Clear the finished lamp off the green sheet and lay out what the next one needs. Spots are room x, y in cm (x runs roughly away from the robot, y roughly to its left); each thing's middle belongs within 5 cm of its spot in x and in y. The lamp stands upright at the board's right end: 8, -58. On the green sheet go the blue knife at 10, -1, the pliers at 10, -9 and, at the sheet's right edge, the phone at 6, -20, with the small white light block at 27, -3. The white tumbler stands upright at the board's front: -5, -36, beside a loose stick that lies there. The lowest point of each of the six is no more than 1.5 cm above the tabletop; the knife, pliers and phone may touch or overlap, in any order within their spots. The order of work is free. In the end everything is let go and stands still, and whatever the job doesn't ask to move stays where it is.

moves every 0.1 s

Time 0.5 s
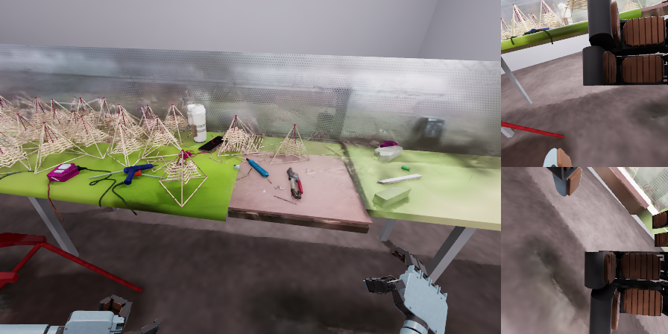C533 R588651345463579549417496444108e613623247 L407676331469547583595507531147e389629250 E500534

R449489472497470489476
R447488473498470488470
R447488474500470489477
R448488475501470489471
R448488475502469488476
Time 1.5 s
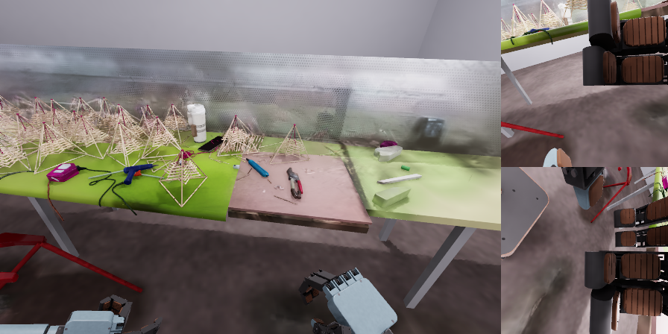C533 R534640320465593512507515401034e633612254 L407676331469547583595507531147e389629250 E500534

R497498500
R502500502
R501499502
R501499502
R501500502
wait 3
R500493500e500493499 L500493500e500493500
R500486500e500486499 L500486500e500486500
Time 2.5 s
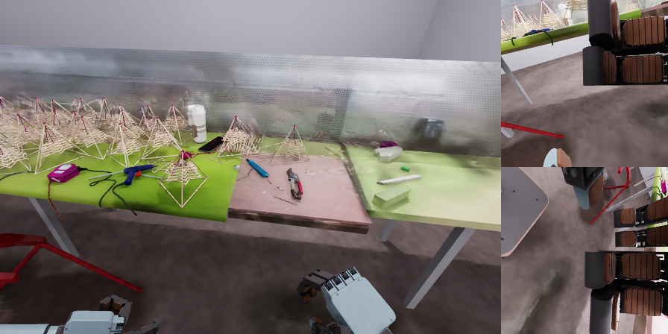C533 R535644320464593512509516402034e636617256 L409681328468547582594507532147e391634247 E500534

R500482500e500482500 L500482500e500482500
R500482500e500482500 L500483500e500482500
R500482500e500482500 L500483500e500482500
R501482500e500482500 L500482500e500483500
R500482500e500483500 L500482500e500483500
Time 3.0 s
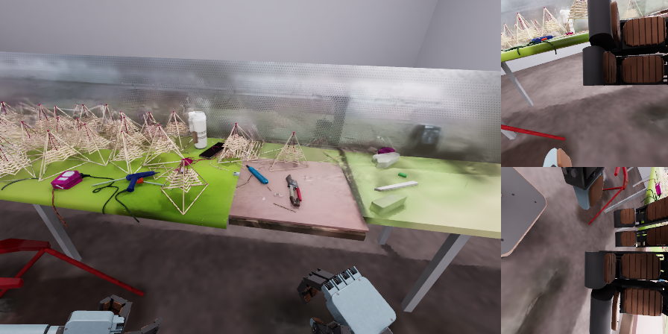C534 R533643318465593512508516402034e633615252 L406679328469547582595507531147e388632247 E500534

R500483500e499483500 L500482500e500482500
R500483500e500482500 L500482500e500482500
R500482500e500482500 L500482500e500482500
R500482500e500482500 L500482500e500482500
R500483500e500482500 L500482500e500482500
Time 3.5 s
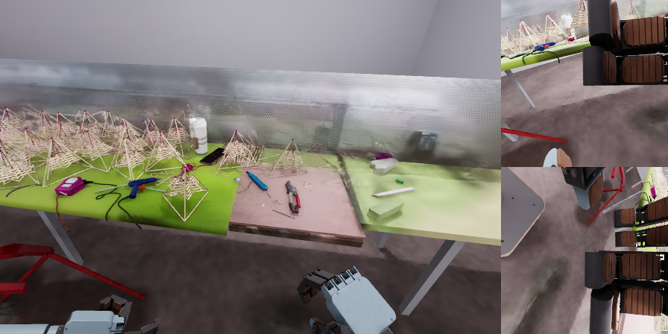C534 R537642319465593512509516402034e637615254 L410679327468547582594507533147e393632246 E500534

R500483500e500483500 L500482500e500482500
R500482500e500483500 L500482500e500482500
R500482500e500482500 L500483500e500482500
R500482500e500482500 L500483500e500482500
R500482500e500482500 L500482500e500482500
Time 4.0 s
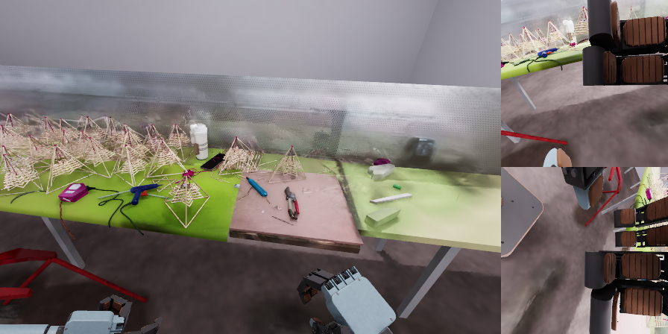C533 R535640319465593513507516402034e634612251 L409676330470547583595507530147e389629250 E500534

R500482500e500482500 L500482500e500482500
R500483500e500483500 L500482500e500482500
R500483500e500483500 L500482500e500483500
R500482500e500482500 L500482500e500482500
R500482500e500482500 L500482500e500482500
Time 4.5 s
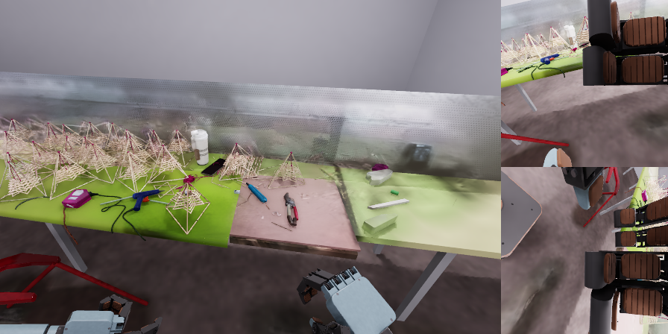C534 R537641318465593512508516402034e636614252 L410677328469547583595507531147e392631247 E500534

R500482500e500482500 L500482500e500482500
R500482500e500483500 L500482500e500482500
R500482500e500482500 L500482500e500482500
R500483500e500482501 L500483500e500482500
R500483500e500482501 L500482500e500482500
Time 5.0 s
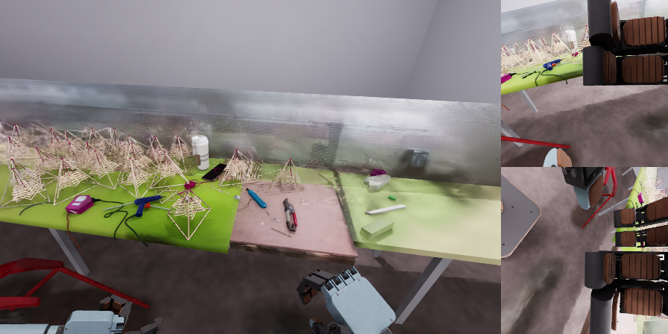C534 R536641318465593512509516402034e635614253 L409678328469547582595507532147e391631247 E500534

R500483500e500483500 L500482500e500483500
R500489500e500490500 L500490500e500490500
R500496500e500497500 L500497500e500496500
Re500499500 Le500499500
Re499499500 Le500499500
Re500500500 Le500499500
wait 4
B505500503
B510501507
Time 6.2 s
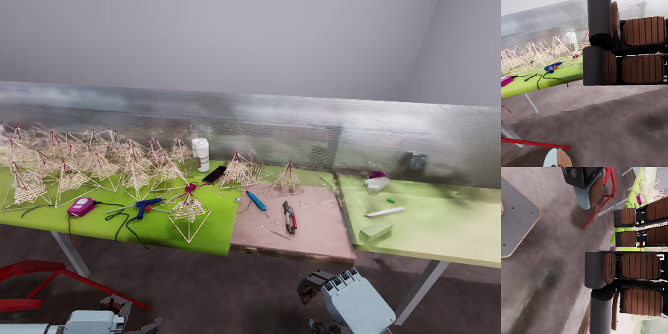C534 R536641324465593512509516402034e635613259 L409677333469547582595508532147e391630252 E500534

B515501510
B518501512
B519502513
B519502513
B519502514
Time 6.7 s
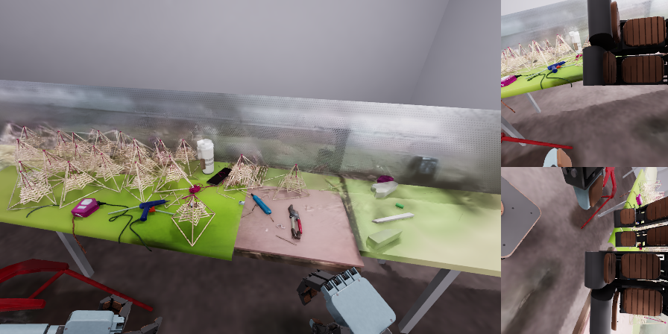C534 R534640318465593512509516402034e634612253 L407676328469547582595508532147e390629247 E500534

B519502514
B519502514
B519502513
B519502513
B519502513
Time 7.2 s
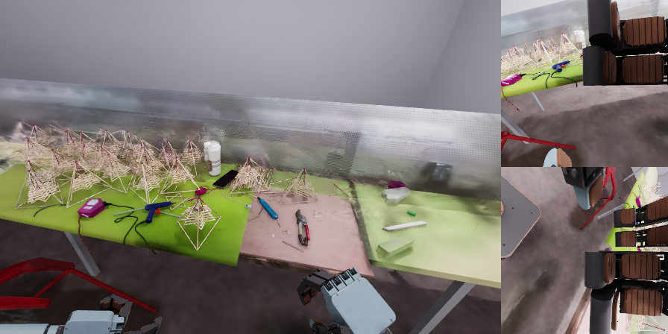C534 R535643320465593512509516402034e636615255 L409679328468547582594508532147e391632247 E500534

B519502514
B518502514
B518502514
B518502514
B519502514
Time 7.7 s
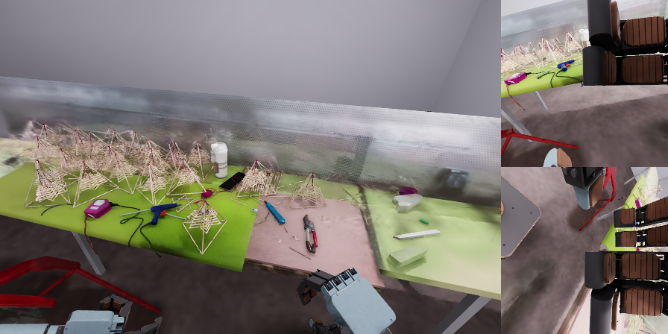C533 R539647322465593511510516402034e639619258 L412683330468547582594508533147e395636248 E500534

B519502514
B519502513
B519502513
B519502513
B519502514
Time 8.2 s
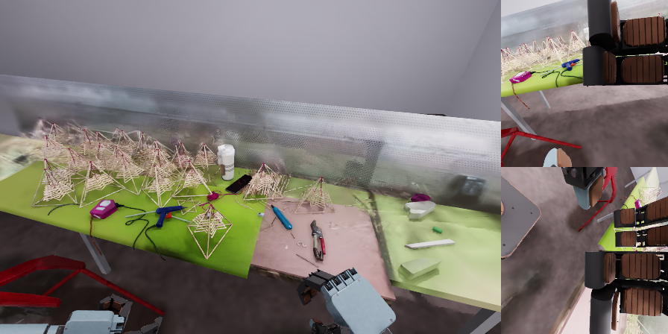C534 R537644319465593512509516402034e637616254 L411680329469547582595508532147e393633248 E500534

B519501514
B519501514
B519501514
B519502514
B519502514
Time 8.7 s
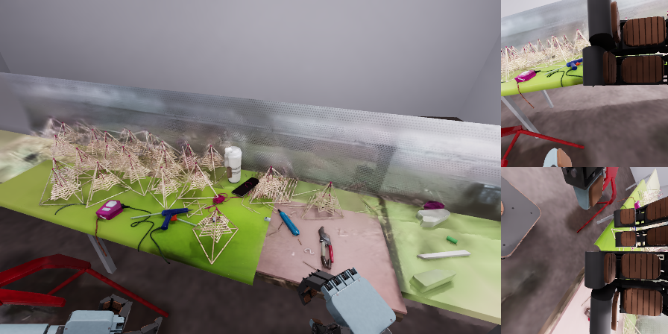C534 R537645318465593512509516402034e637617253 L410680327468547582594508532147e393634246 E500534

B519502514
B519502514
B519502513
B519502513
B519502513
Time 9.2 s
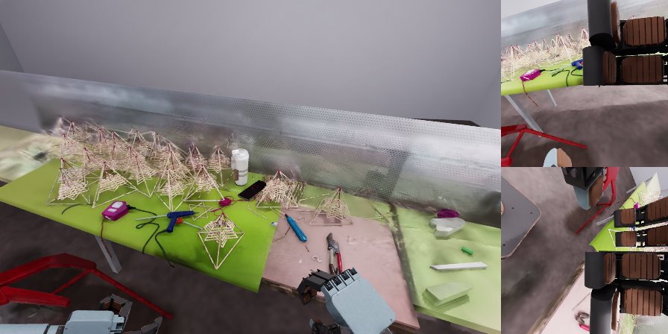C533 R535642320465593512509516402034e635614255 L408678330469547582595508532147e391631248 E500534

B519502514
B519502514
B519502514
B519501514
B519501514
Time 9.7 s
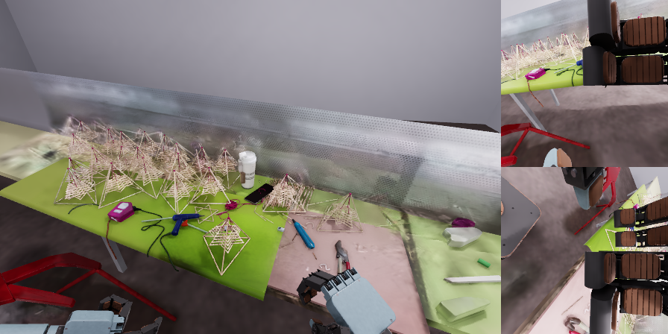C534 R536643319465593512509516402034e636616254 L409679328468547582594508532147e392633246 E500534

B519501514
B519502514
B519502513
B519502513
B518502513
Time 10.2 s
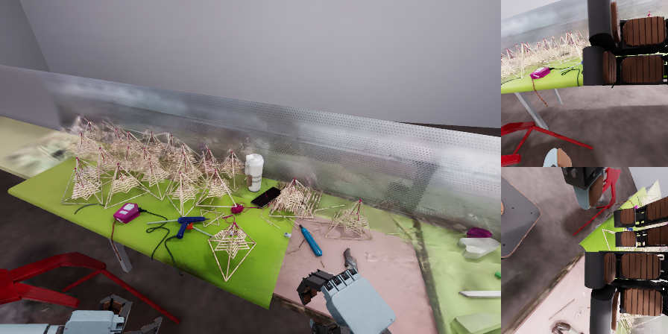C534 R536644318465593512508516402034e635616252 L409680328469547583595508531147e391633247 E500534

B518502514
B519502514
B519501514
B519501514
B519501514
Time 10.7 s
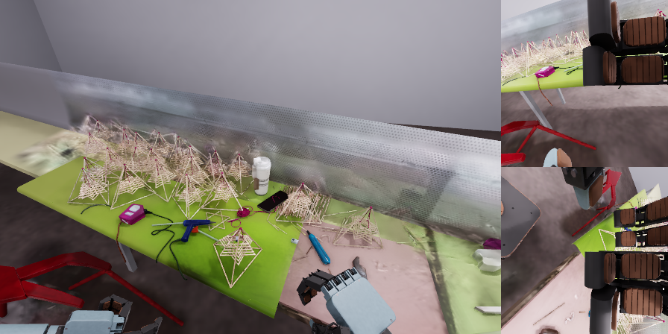C534 R538644321465593511510516402034e639616257 L411680330468547582594508533147e394633248 E500534

B519502514
B519502514
B519502514
B519502513
B519501513
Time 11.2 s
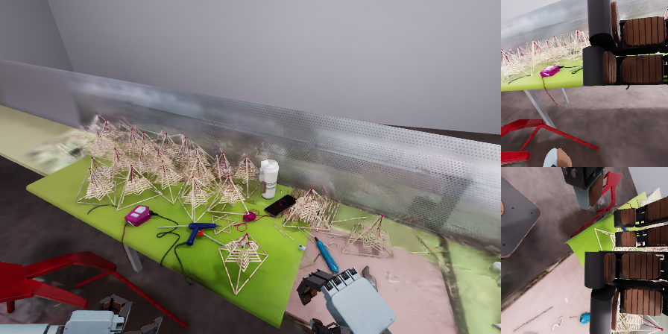C534 R536645314465593512509516402034e636617249 L409681323468547582594508532147e392634241 E500534

B519501513
B519501514
B519502514
B519502514
B519502514
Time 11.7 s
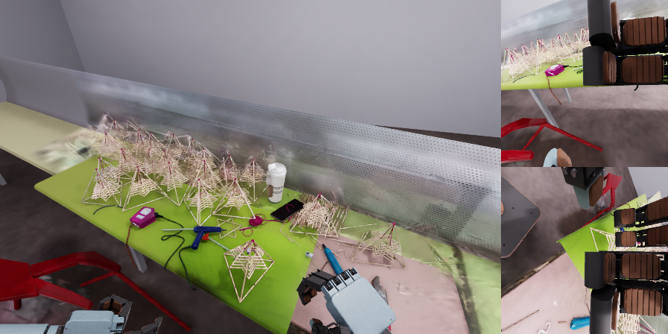C533 R533642313465593512509516402034e633614248 L407678323469547582595508532147e389631242 E500534

B519501514
B519501513
B519501513
B519502513
B519502514
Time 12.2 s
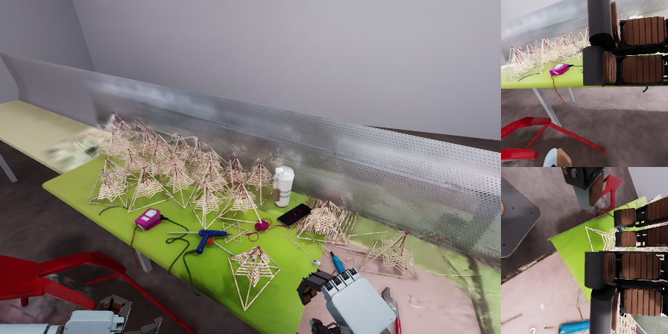C534 R536643320465593512509516402034e636615255 L409679328468547582594508532147e392632247 E500534

B519502514
B519501514
B519501514
B519501514
B519502514
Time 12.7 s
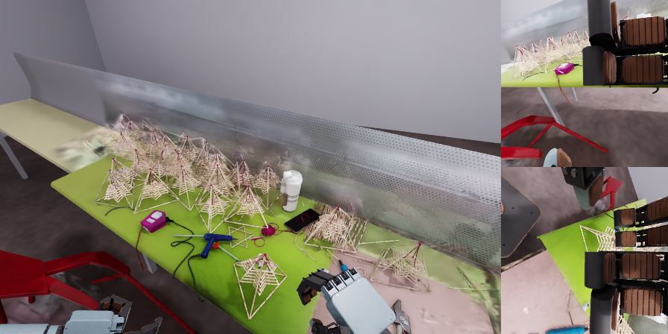C534 R535641318465593512508516402034e635614252 L409677328469547583595508531147e391631246 E500534

B519502513
B519502513
B519501513
B519501514
B519501514
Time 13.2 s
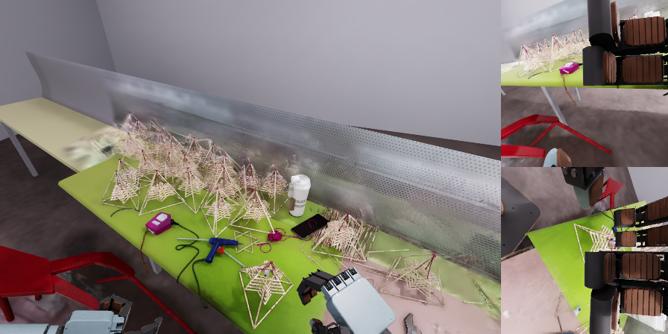C534 R536644319465593512508516402034e636617254 L410680330469547583595508531147e392634248 E500534

B519501514
B519502514
B519502513
B518502514
B518501514
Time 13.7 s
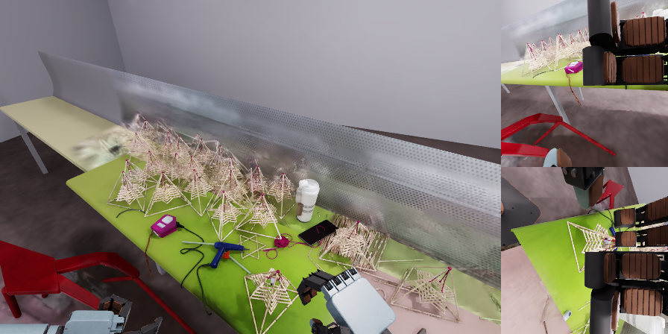C533 R535643320465593512509516402034e635615255 L408679330468547582594508532147e391632249 E500534

B519501514
B519501514
B519501513
B519501513
B519501513
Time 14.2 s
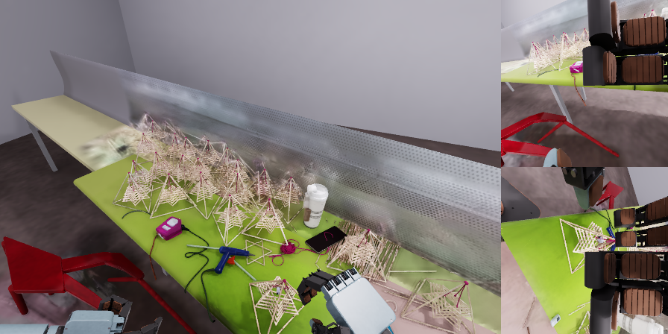C534 R533640320465593512508516402034e633612254 L407676330469547583595508531147e389629249 E500534

B519501514
B519502514
B519502514
B519502514
B519501514
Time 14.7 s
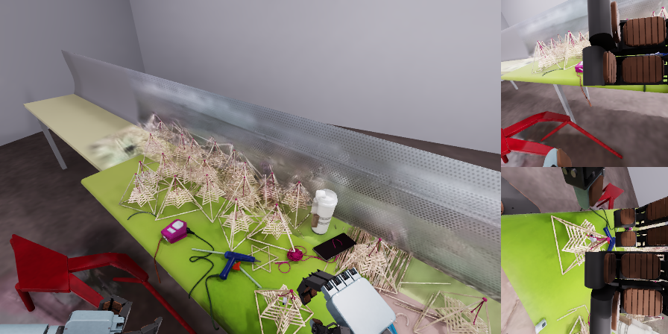C534 R536642318465593512509516402034e636615253 L409678327468547582594508532147e391632246 E500534

B519501514
B519501514
B519501513
B519501513
B519501513
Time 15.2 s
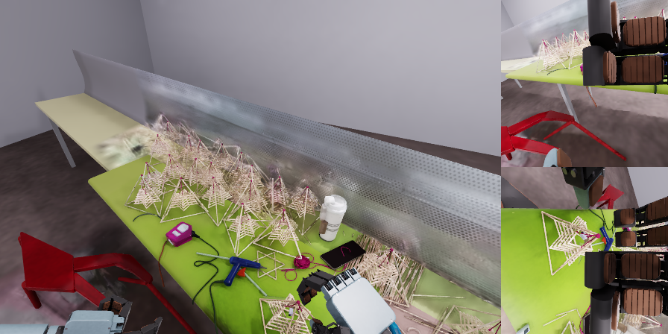C534 R536642319465593512509516402034e636614254 L410677328468547582594508532147e392631247 E500534

B519501514
B519501514
B519501514
B519502514
B519502514
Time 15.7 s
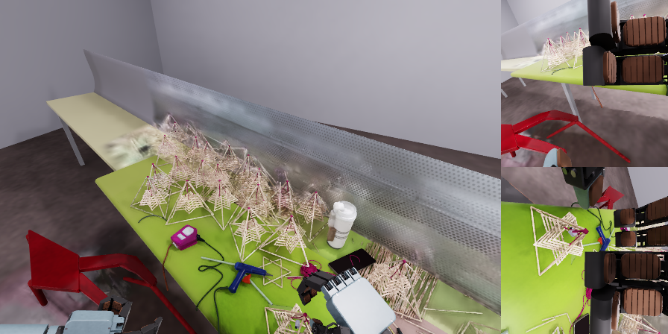C534 R536644318465593512509516402034e636616252 L409679328469547582595508532147e391633247 E500534

B514501510
B509500506
hold
hold
hold
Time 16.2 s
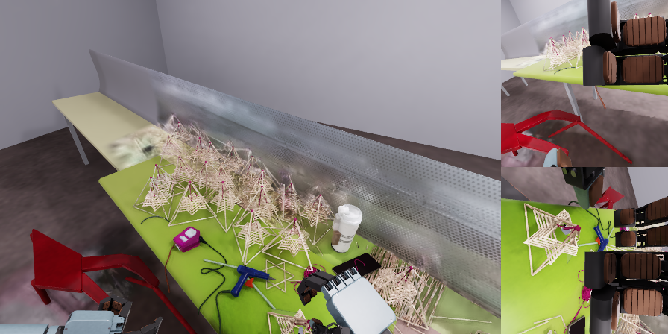C533 R535643321465593512509516402034e635615256 L409679330469547582595508532147e391632249 E500534

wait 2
R503514502
R506529504
R506537505500500498500
R504538505
R501530504
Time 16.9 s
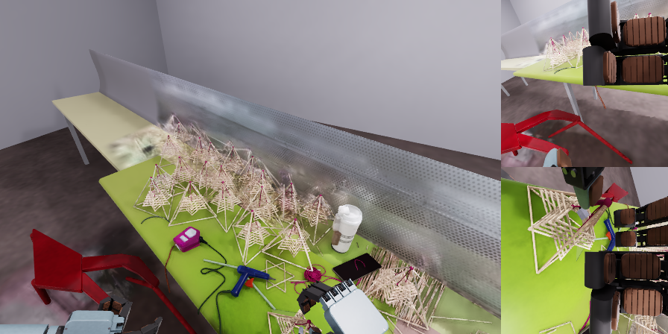C533 R538659323465593511509515402034e632617257 L409679330469547582595508532147e391632249 E500534

R498522502
R499511501500500499466
R499502500500500499466
hold
hold
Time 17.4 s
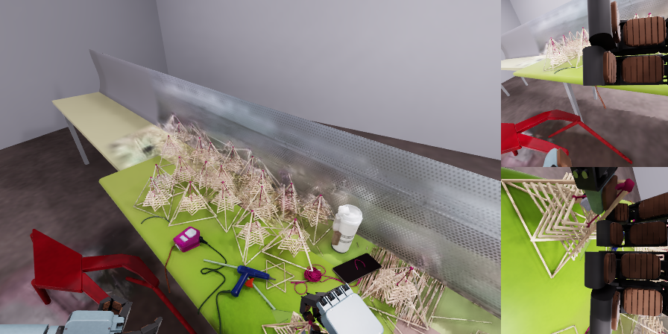C533 R537663323466593512509515402000e629618258 L409679330469547582595508532147e391632249 E500534

hold
R500496500
R500492500
R500483500
R500475500
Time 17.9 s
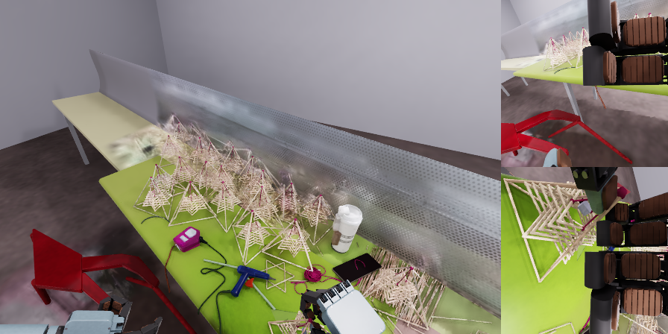C533 R537658323466593512509515402000e631617258 L409679330469547582595508532147e391632249 E500534

R500469500
R500466500
R500480500
R500494500
hold
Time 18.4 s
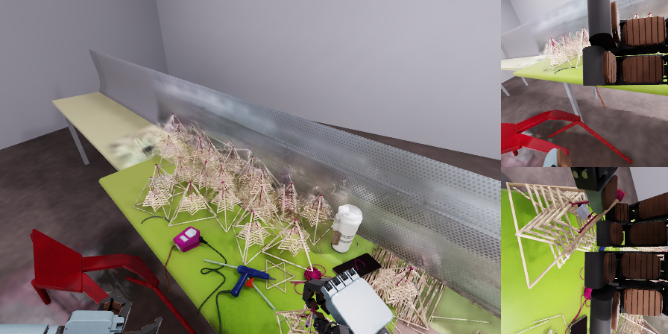C533 R537648323466593512509516402000e636615255 L409679330469547582595508532147e391632249 E500534

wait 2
R510492492500503500500
R520484483500506500500
R533483472500513501500
R544483464500519501500
R548487461498521501500
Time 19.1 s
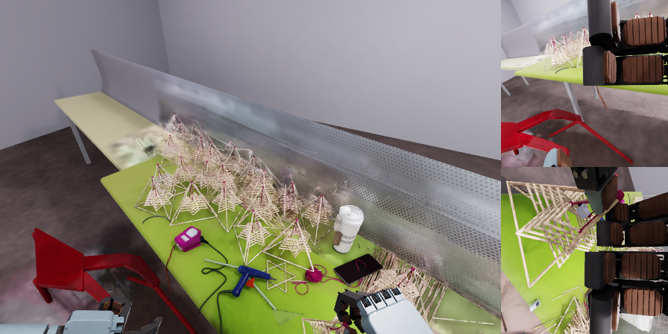C533 R554640311470593520486517402000e641613241 L409679330469547582595508532147e391632249 E500534

R549491462498522501500
R551493462499522501500
R551494465499521501500
R552495465499520500500
R553497467500520500500
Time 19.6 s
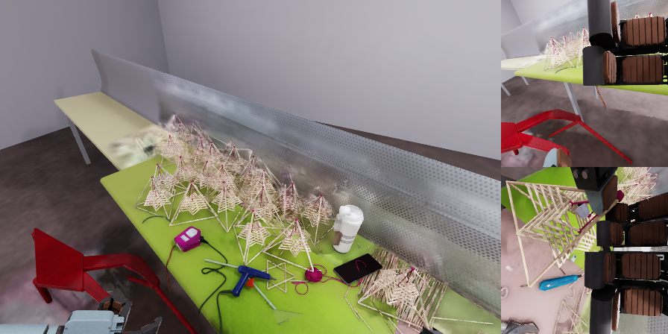C534 R582635292480593530448516416000e643609221 L409679330469547582595508532147e391632249 E500534

R554499467500520500500
R554500468499520500500
R555501470499520500500
R555502471500520500500
R555503473500520500500
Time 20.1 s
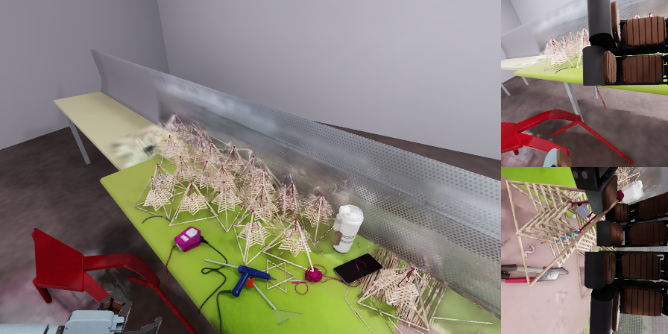C534 R612636275492593536419515443000e644602210 L409679330469547582595508532147e391632249 E500534

R556505474499520500500e501482477
R557506474499520499500e500481475
R557508474499521499500
R557510476499521499500
R558511477499521499500
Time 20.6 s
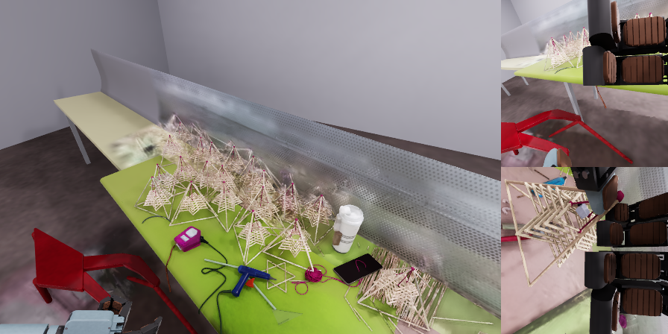C534 R644640262506593536404515478000e644595201 L409679330469547582595508532147e391632249 E500534

R558513477499523499500e490491479
R557515478500524500500e485496478
R550517479500519500500
R543519481499514499500
R520519483500508499500
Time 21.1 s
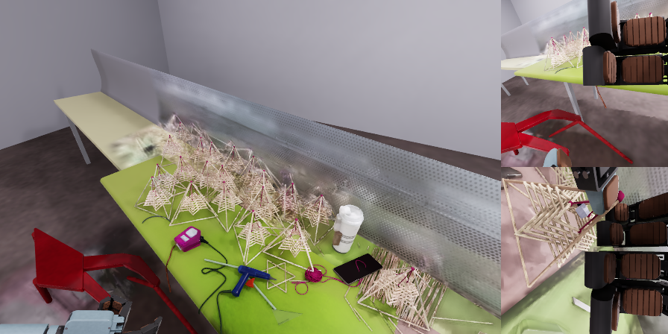C534 R670650250519593531402516512000e639594195 L409679330468547582594508532147e391632249 E500534

R498520483e480510488
R489524479e474512486
R486527476
R488522482
R491515488
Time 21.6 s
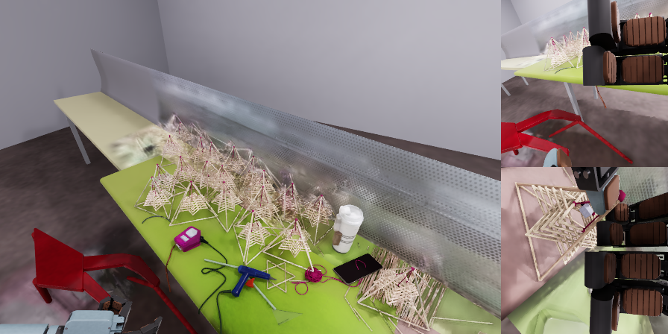C534 R665661241520593532402516513000e629600191 L409679330469547582595508532147e391632249 E500534

R496507494
R499502498
R500500499500500500534
R500500500500500500534
R500500500500500500518
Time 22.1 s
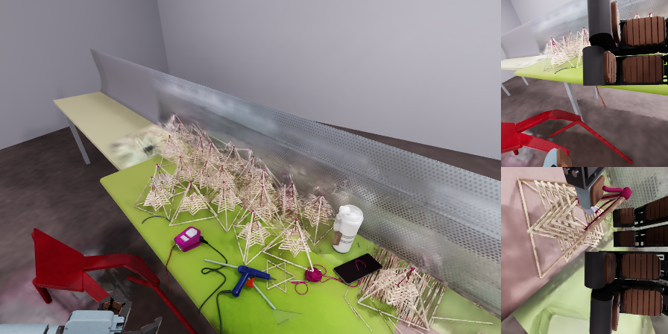C534 R664663240520593531402516513031e628601190 L409679330469547582595508532147e391632249 E500534

hold
hold
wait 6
R498482499
R496464497
R495463499500499501500
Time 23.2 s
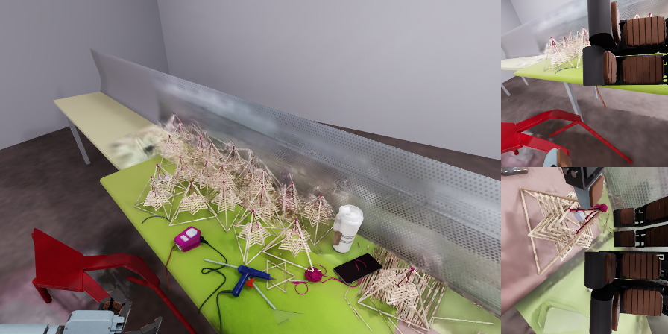C534 R663654239519593531402516513032e631596189 L409679330469547582595508532147e391632249 E500534

R494467503499498501500
R484480521496488501500e509481495
R473492538493478502500e513485502
R468502545491476502500
R466508549491476501500
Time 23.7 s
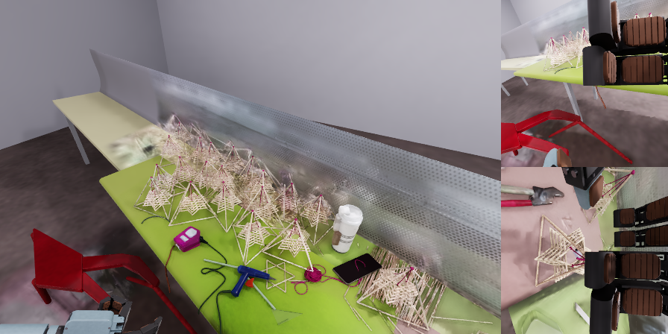C534 R651648255508597523403513480032e639589191 L409679330469547582595508532147e391632249 E500534

R464512549493477500500
R463514550493477499500
R462516549493478498500
R463518546493478498500
R462519546493479498500
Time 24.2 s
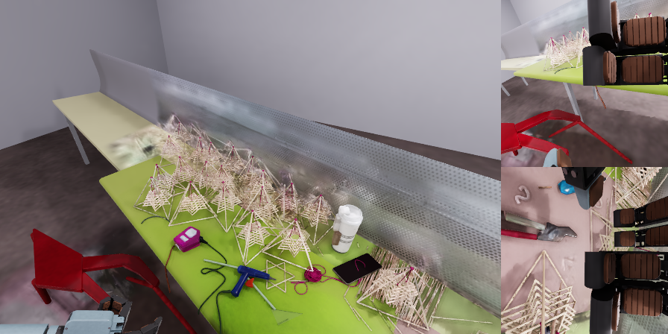C534 R630658281504599509421509440032e646595203 L409679330469547582595508532147e391632249 E500534

R463519545494480497500
R461520546495480496500
R462520545495481496500
R461522544497487498500
R462522543499494499500
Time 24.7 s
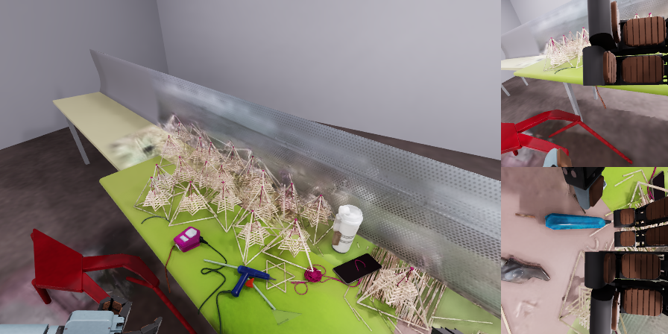C533 R609670305508600502444506417033e644606217 L409679330469547582595508532147e391632249 E500534

R458524543
R458524541
R466520533
R474516524
R486508513
